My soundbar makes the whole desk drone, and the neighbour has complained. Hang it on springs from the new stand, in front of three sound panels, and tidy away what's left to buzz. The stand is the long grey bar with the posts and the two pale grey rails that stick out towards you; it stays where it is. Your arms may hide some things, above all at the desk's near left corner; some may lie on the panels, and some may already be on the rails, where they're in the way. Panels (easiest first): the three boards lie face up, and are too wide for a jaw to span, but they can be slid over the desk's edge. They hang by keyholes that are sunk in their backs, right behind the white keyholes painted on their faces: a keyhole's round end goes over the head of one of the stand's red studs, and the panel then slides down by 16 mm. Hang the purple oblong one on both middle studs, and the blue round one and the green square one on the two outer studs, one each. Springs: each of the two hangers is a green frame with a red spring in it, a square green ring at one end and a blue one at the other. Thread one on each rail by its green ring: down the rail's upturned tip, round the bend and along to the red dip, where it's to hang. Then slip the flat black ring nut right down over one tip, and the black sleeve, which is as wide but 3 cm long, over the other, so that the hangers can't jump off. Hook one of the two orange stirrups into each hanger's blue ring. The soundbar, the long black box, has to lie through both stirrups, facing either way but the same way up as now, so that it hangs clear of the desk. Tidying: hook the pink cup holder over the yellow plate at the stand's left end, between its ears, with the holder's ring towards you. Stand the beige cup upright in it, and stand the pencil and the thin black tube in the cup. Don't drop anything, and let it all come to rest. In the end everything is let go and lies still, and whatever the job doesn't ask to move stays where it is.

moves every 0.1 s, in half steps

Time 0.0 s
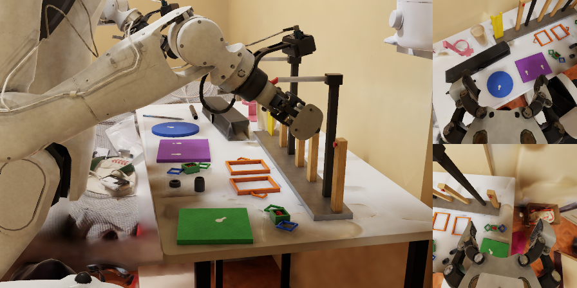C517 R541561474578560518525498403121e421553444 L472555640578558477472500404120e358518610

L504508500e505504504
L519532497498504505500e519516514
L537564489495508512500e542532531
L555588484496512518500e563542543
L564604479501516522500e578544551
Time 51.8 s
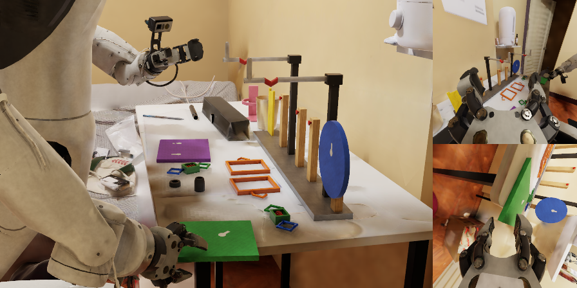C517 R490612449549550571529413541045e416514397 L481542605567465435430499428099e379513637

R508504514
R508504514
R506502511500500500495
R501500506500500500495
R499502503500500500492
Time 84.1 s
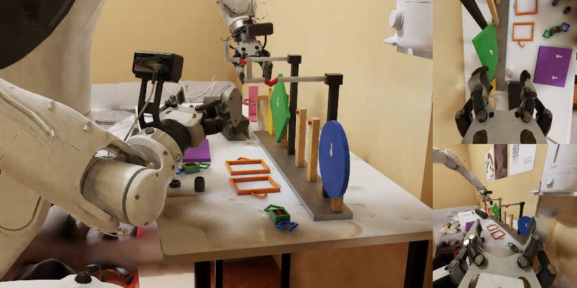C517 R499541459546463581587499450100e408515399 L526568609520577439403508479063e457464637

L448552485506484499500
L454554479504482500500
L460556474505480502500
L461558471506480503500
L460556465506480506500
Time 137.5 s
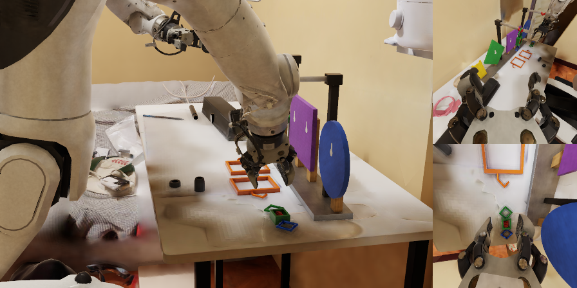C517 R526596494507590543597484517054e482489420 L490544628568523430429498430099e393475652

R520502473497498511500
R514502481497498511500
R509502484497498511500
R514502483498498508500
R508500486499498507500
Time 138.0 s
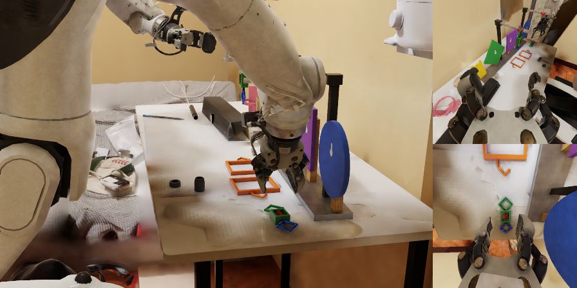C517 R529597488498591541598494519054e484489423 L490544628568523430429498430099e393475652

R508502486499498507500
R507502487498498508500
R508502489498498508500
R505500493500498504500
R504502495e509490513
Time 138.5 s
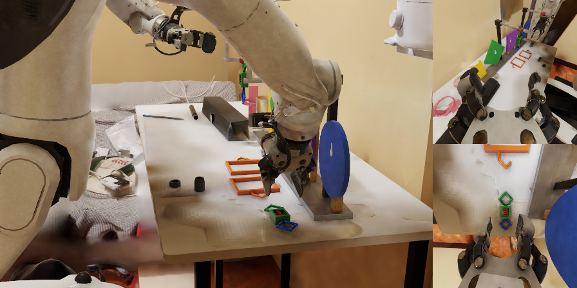C517 R530598485492591540598500521054e485489425 L490544628568523430429498430099e393475652

Re509488511
R503498501
R504496503
R502496504
R502496504
R502498504
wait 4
R498520505
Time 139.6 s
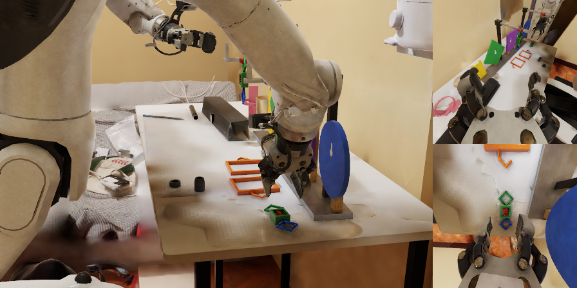C517 R530598485492592539598500522054e486488426 L490544628568523430429498430099e393475652

R499536507
R496534505
R498528505
R500526504e510510522
R498524505e510508522
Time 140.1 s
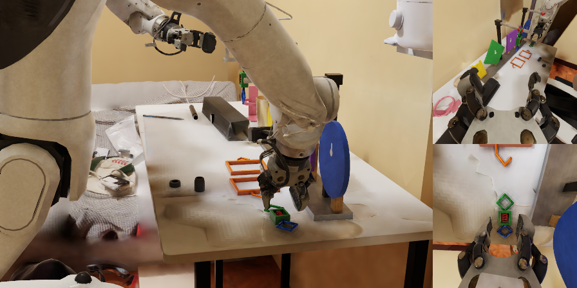C517 R530605487492591540598499521054e488492430 L490544628568523430429498430099e393475652

R498520501
R499516503
R498516501
R498516501
R500516500
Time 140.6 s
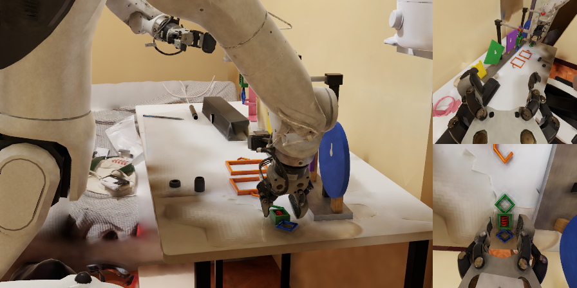C517 R530609487492591540598500521054e489494433 L490544628568523430429498430099e393475652

R498514501
R500508500498500501460
R500502500500500500460e505496509
R500500500500500500460
R499500498500500500469
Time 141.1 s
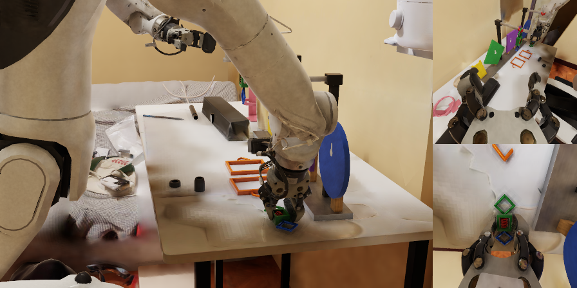C517 R530611487492591540598500521032e489494434 L490544628568523430429498430099e393475652

R498500501500500500469
R498500501500500500469
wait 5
R502468499
R502438499
R510406492509500495490
R509392484518500492490
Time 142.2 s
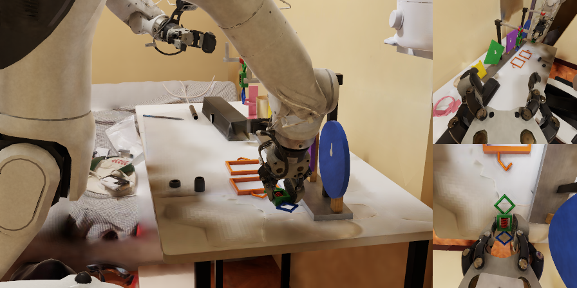C517 R530598486493590543598498521032e487487428 L490544628568523430429498430099e393475652

R512386473525502488490
R514384472529502486490
R513382474527504487490e444450435
R513380479525504488490e445452446
R510380485521504488490
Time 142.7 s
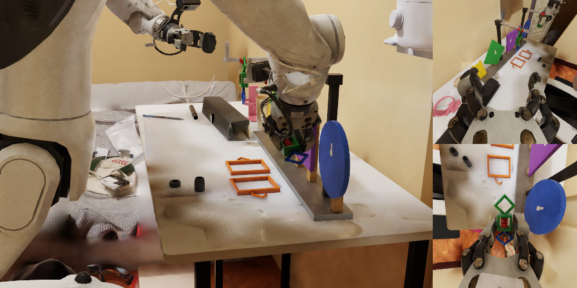C517 R532569480502578562597484517032e473475411 L490544628568523430429498430099e393475652

R508382489518506490490
R504380503511508491490
R503378510508508493490
R489380526502506495490e462444489
R481386536495508496490e466432500
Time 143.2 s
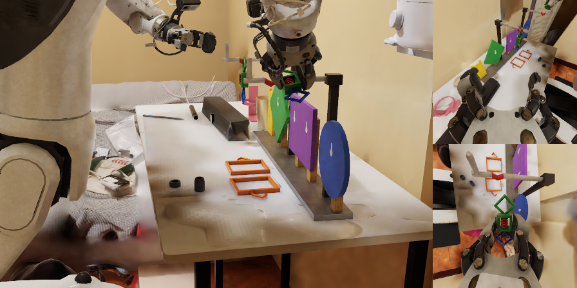C517 R531541482510574567598479508032e461466404 L490544628568523430429498430099e393475652

R467418543488502495490
R462450544487500493490
R462472539488498495490
R468476533489498497490
R475488525492498498490
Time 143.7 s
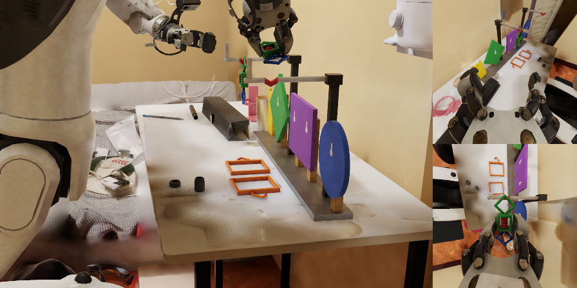C517 R523531492514580559597477509032e458455405 L490544628568523430429498430099e393475652

R477498520494498497490
R480504513
R482502512496498497490
R487502509
R488500511496498497490
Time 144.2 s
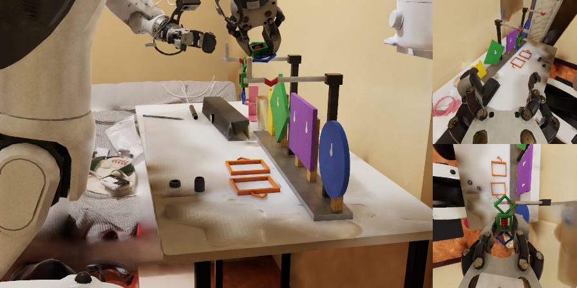C517 R519531495515581556596475510032e457453406 L490544628568523430429498430099e393475652

R490502510e500484509
R488500511496496497490
R489500506
R496500502
hold
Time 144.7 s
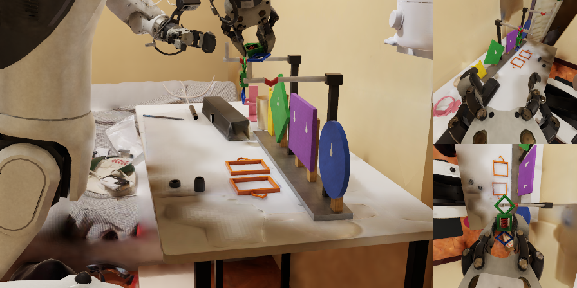C517 R517532496515582555596474512032e457452407 L490544628568523430429498430099e393475652

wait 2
R503516501
R501532502502500499490
R498540501
R493538499
R491534500
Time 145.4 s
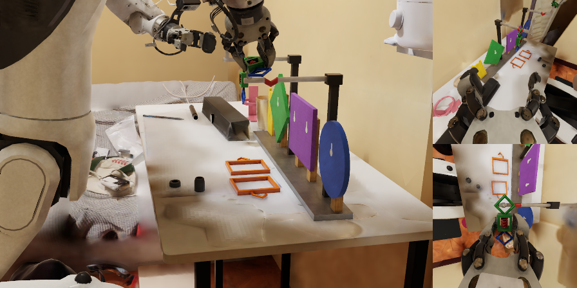C517 R517539496516582555596473512032e460454407 L490544628568523430429498430099e393475652

R488532500
R488532500
R491532500
R494522501502500499490
R496514500501500497490
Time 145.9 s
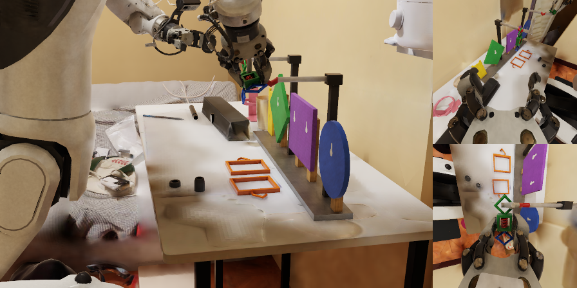C517 R516545496517582556595473512032e461457407 L490544628568523430429498430099e393475652

R496510502
R496508502501500497490
R498506501501500493490
R498504501501500490490
R498502501501500490490
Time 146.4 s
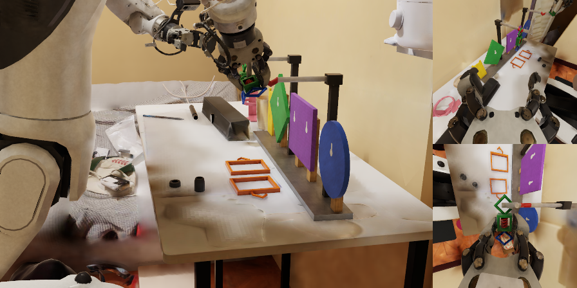C517 R516547496522580556594467511032e460459405 L490544628568523430429498430099e393475652

R498500501501500490490
R498500501501498490490
R498500501501498490490
R498500501504500491490
R498500501504502491490
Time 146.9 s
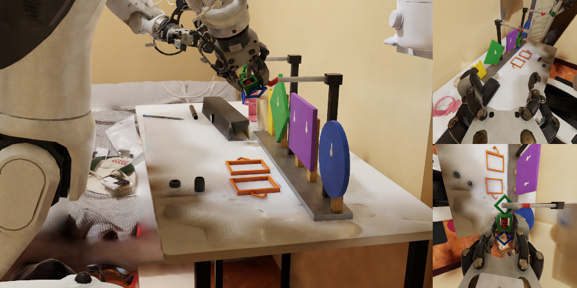C517 R516547496529577557590458511032e458461403 L490544628568523430429498430099e393475652

R499502503504502491490
R499502503503500489490
R498502501504500491490
R496502502506500490490
R498502501506500490490
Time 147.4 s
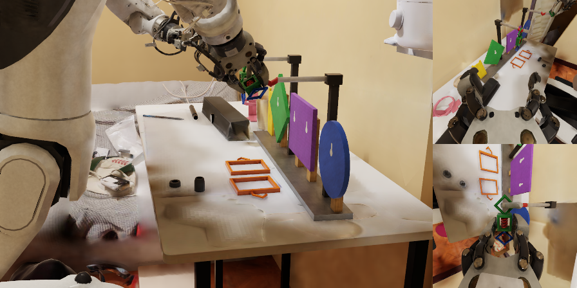C517 R516547496536572559586450509032e455464400 L490544628568523430429498430099e393475652

R496502502504500491490
R499502503507500492490
R499504503508502493490
R498506501510502492490
R496504502510500492490
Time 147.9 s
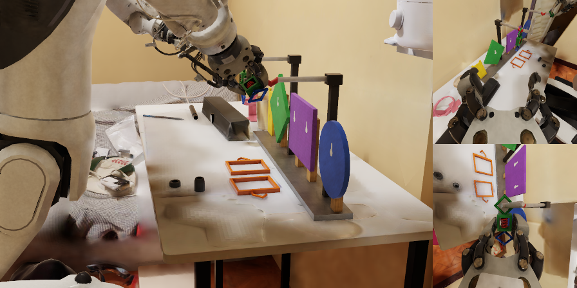C517 R517548497543564564581442504032e452469398 L490544628568523430429498430099e393475652

R498504501511502494490
R501504502511502494490
R498506501511502494490
R500506500510502492490
R500504500508502493490
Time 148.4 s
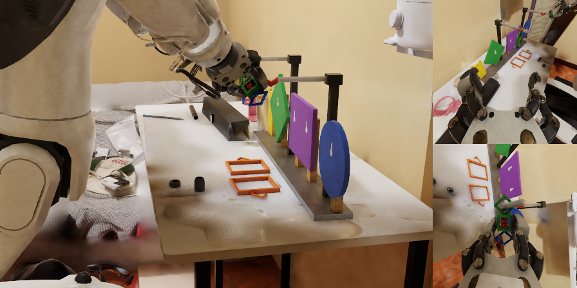C517 R517548497548555568577436498032e450474396 L490544628568523430429498430099e393475652

R500506500508502493490
R500504500510502492490
R500506500511502494490
R503506501513500495490
R503508501515500494490
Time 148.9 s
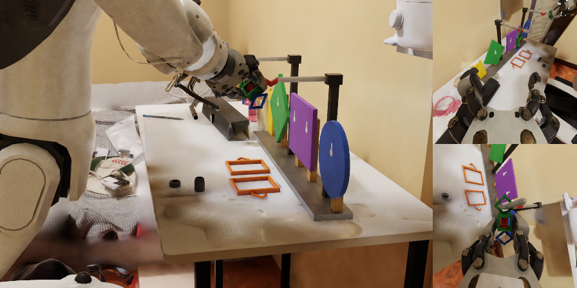C517 R517549498552544573572432490032e450477395 L490544628568523430429498430099e393475652

R504508500515502494490
R503510501516502496490
R503508501518500495490
R503510501518500495490
R505510502514502497490
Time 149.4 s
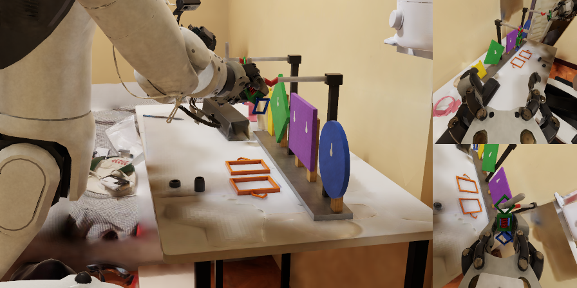C517 R518549498555530578569430479032e452479396 L490544628568523430429498430099e393475652

R508508502513504499490
R509506504513504499490
R509506504513504499490
R505506504507502501490
R501504502
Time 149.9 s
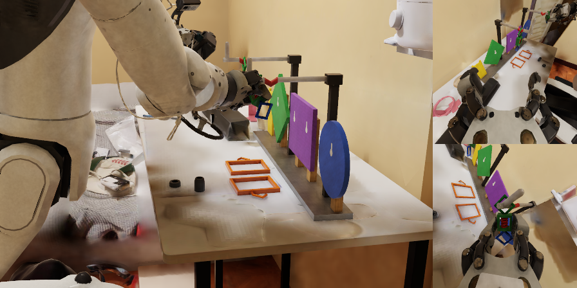C517 R520551499557521579567433470032e458482399 L490544628568523430429498430099e393475652

hold
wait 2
R504500503513506499490
R506502503528514501490
R503512505533514502490
R501514506533514502490
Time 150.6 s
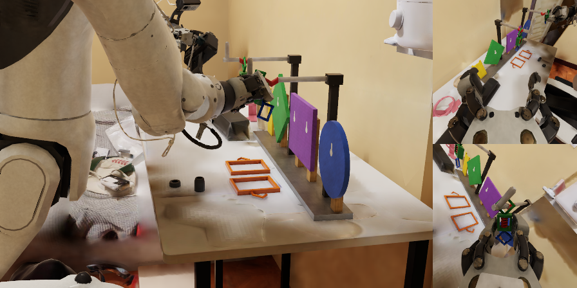C517 R522550499565506576563440451032e462488401 L490544628568523430429498430099e393475652

R501514506531514503490
R500512509531514503490
R501512511531514503490
R502512512534512504490
R504512511534512504490e498570522
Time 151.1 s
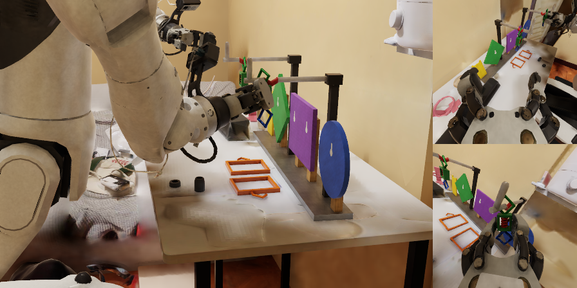C517 R524551501574485566556460428032e466502407 L490544628568523430429498430099e393475652

R506512511534512504490e494570522
R505512509534514504490
R504514511532514505490
R504514511530514504490
R506514511527514503490
